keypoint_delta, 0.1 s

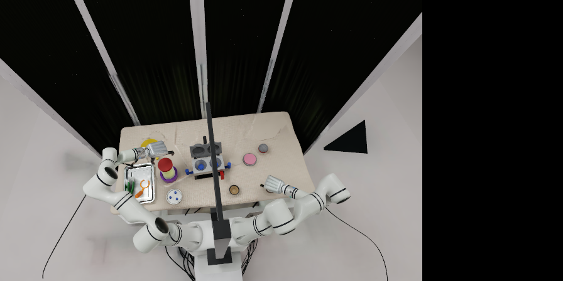R 325 1309 440, 0 100 0, -91 1 42, 79, tips -21 74 137, -33 139 151, -43 76 115, -55 77 96, -72 81 90. L -286 1136 554, 11 98 -16, 88 -2 48, 98, tips 15 65 142, 27 148 153, 28 82 89, 43 83 79, 60 85 70. Camera 1340, -2 86 51, 100 2 0

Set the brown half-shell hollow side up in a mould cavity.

R501501500463501517533500485t502507494i499489500 L500500500505500503495500498t500500500i500500500
